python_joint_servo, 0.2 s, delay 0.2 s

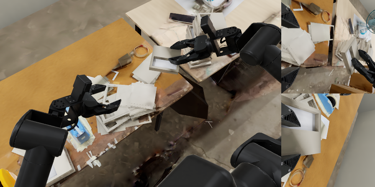R joints 28 -77 -45 -111 -64 42 39, 504 -378 252, 63 56 -54, 66 -75 0, 60. L joints -68 31 -51 -102 47 57 -41, 499 -74 235, 10 -83 -54, -99 -13 1, 84. Camera 127 78 948, 38 -29 -88, -61 -79 0
right.servo_j([0.490, -1.339, -0.790, -1.930, -1.112, 0.733, 0.683])
right.gripper.move(0.060)
left.servo_j([-1.192, 0.534, -0.895, -1.788, 0.814, 0.991, -0.720])
left.gripper.move(0.084)

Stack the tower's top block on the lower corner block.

right.servo_j([0.596, -1.727, -0.496, -1.745, -1.240, 0.173, 0.860])
right.gripper.move(0.020)
left.servo_j([-1.355, 0.349, -1.037, -1.462, 0.690, 0.789, -0.991])
left.gripper.move(0.085)
